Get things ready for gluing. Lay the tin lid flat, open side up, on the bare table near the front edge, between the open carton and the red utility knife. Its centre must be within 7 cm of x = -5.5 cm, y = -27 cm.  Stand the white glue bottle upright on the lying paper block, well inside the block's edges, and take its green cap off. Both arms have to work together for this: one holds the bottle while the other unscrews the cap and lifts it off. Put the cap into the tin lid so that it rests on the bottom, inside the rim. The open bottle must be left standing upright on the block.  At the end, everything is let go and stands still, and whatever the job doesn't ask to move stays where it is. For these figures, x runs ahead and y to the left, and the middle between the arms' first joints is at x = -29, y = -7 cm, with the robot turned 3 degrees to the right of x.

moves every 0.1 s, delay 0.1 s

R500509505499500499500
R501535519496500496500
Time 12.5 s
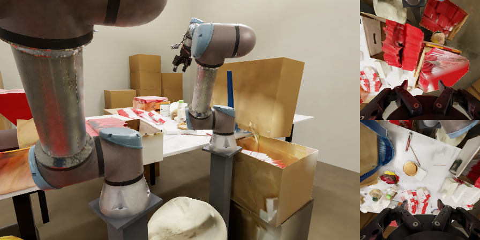C512 R495494574465588532436502423088 L376491435464587535432501427088

R502573535491500492500
R503618546486500487500
R502605539488500489500
R503635534485499485500
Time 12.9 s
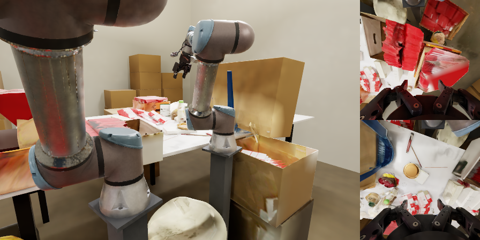C512 R495509582470592526436501423088 L376491435464587535432501427088

R502603521489499489500
R504629513486499485500
R508647500485498482500
R507621496488498485500
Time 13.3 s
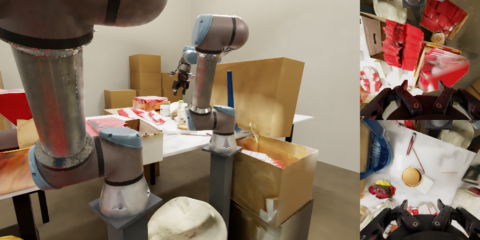C512 R496538588480597515436499423088 L376491435464587535432501427088

R511627484488497484500
R513615476489497485500
R512595475491497487500
R509567480493498490500
